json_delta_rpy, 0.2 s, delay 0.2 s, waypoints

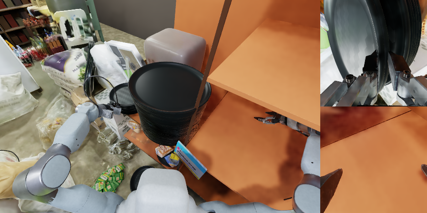R 537 -575 605, 69 42 -59, 49 -87 -5, 101. L 598 321 545, 75 -24 -62, -59 18 -78, 13. Camera -70 2 1305, 67 4 -74, 7 -100 1

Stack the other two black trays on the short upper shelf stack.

{"left": {"position": {"x": 4.5, "y": -5.3, "z": -12.9}, "rotation": {"roll": 0.5, "pitch": 0.6, "yaw": 0.0}, "grip": 0.00}}
